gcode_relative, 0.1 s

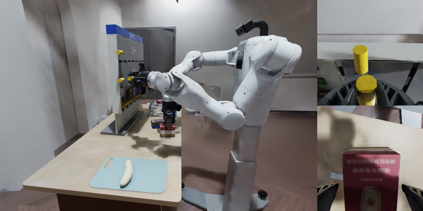R 428 -10 66, 1 -1 -100, -23 97 -1, 75. L 609 92 356, 86 -50 -1, 0 -1 100, 20. Camera 317 903 447, 17 -95 -27, -98 -17 0

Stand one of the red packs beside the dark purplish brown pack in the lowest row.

T1 G91 G1 X0.2 Y0.2 Z-2.2 A0.0 B0.0 C0.0 S74.8
T2 G91 G1 X0.0 Y0.0 Z0.0 A0.0 B0.0 C0.0 S16.1
